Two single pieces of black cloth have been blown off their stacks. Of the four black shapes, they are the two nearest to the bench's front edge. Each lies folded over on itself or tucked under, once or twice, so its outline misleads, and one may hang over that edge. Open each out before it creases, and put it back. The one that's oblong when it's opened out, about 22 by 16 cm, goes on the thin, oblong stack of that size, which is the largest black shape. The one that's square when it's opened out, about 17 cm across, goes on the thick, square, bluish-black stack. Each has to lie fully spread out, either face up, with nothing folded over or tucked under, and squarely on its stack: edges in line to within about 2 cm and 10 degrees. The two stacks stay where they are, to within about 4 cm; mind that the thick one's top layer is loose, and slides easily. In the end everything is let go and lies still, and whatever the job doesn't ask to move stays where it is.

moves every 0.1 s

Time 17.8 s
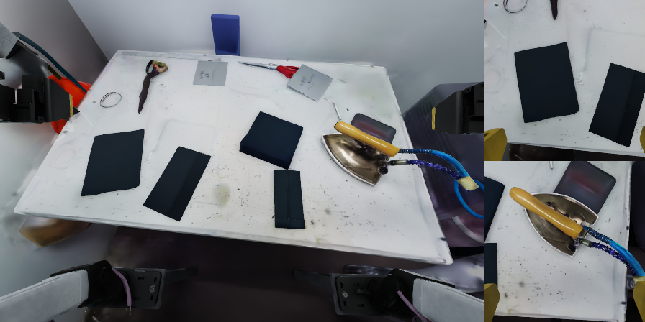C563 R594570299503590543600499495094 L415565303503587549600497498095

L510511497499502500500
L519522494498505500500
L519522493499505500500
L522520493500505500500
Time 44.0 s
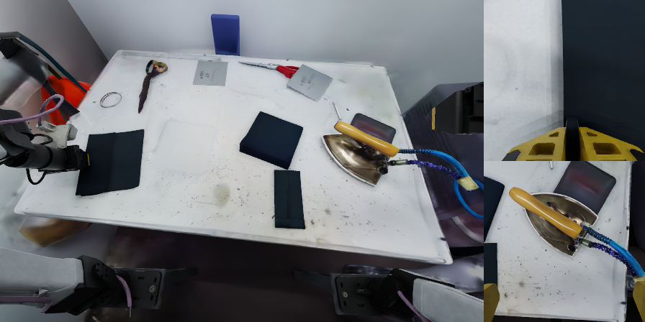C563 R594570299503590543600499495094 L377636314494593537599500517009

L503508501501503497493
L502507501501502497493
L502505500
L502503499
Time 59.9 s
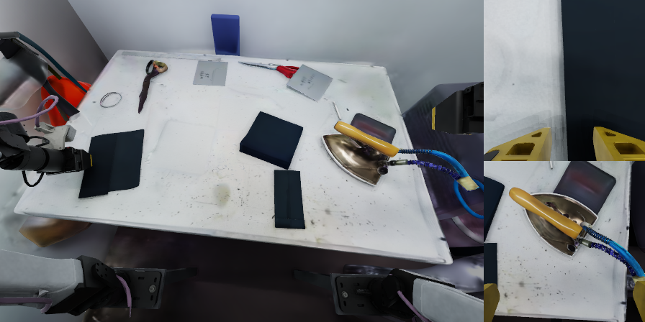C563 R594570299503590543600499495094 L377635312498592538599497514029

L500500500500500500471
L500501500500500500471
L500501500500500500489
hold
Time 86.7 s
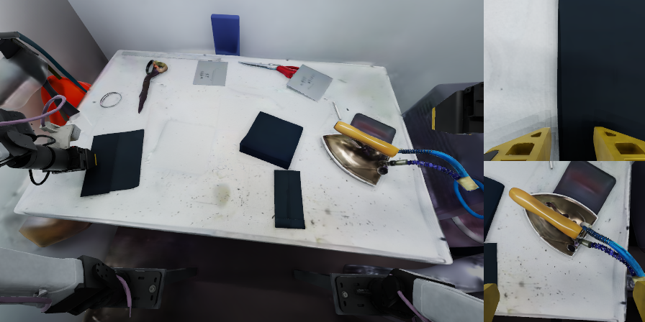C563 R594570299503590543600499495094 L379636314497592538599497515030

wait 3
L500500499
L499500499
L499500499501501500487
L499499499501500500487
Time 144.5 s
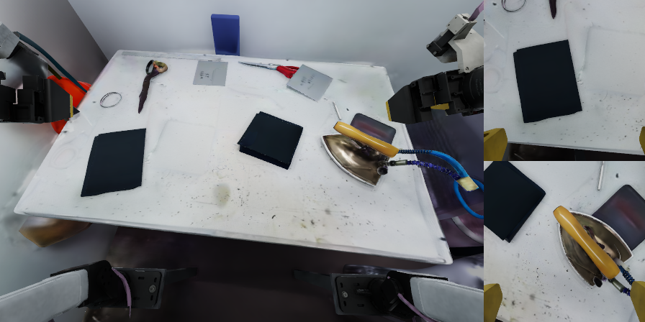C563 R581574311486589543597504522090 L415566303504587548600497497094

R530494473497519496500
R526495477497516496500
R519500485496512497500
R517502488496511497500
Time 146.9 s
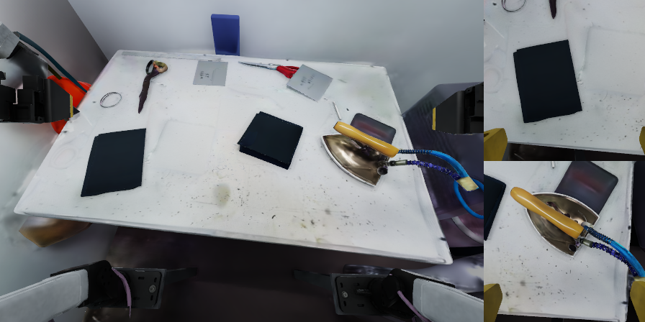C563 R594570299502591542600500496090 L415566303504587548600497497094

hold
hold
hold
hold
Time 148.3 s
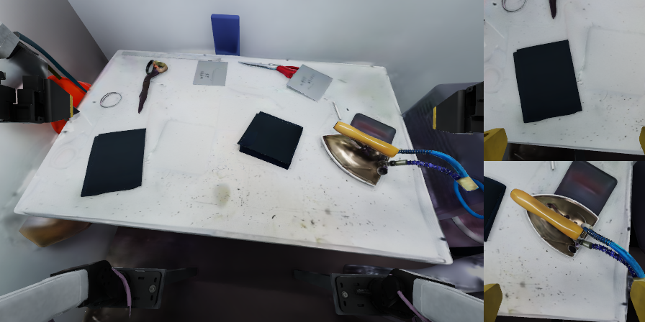C563 R594570300502590543600500496090 L415566303504587548600497497094

done
